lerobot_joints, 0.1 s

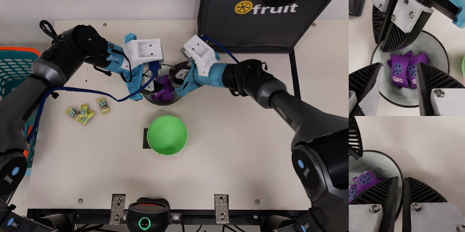R joints 16 114 -66 80 31 -95, 429 -23 202, 39 65 -65, 76 -63 -18, 7. L joints -21 113 -87 -36 55 83, 392 28 243, 12 -54 -83, -99 -13 -6, 41. Camera 109 -25 847, 27 1 -96, 0 -100 -1
{"right_j1.pos": 15.6, "right_j2.pos": 114.1, "right_j3.pos": -66.3, "right_j4.pos": 80.1, "right_j5.pos": 31.0, "right_j6.pos": -94.9, "right_grip.pos": 7, "left_j1.pos": -20.6, "left_j2.pos": 112.7, "left_j3.pos": -86.5, "left_j4.pos": -35.5, "left_j5.pos": 55.1, "left_j6.pos": 82.5, "left_grip.pos": 44}

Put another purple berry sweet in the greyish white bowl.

{"right_j1.pos": 15.6, "right_j2.pos": 114.1, "right_j3.pos": -66.3, "right_j4.pos": 80.1, "right_j5.pos": 31.0, "right_j6.pos": -94.9, "right_grip.pos": 0, "left_j1.pos": -13.4, "left_j2.pos": 101.1, "left_j3.pos": -77.1, "left_j4.pos": -31.5, "left_j5.pos": 56.8, "left_j6.pos": 68.7, "left_grip.pos": 43}
